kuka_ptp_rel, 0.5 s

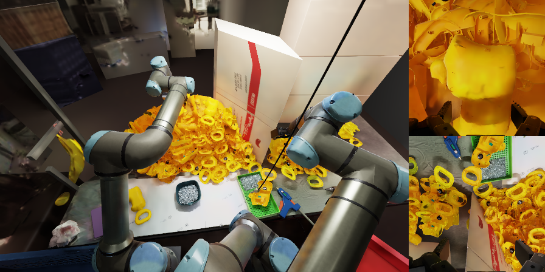R joints 45 -127 110 -96 -71 -40, 376 -301 424, 49 -1 -87, 0 100 -1, 88. L joints 79 -54 52 -102 -99 3, 804 186 298, 21 -18 -96, 26 96 -13, 80. Camera -91 29 943, 69 0 -73, -2 -100 -2

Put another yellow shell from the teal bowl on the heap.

L: PTP_REL {A1 -0.04, A2 -0.03, A3 -0.01, A4 0.15, A5 0.11, A6 -0.33}
L: GRIP(87.6)
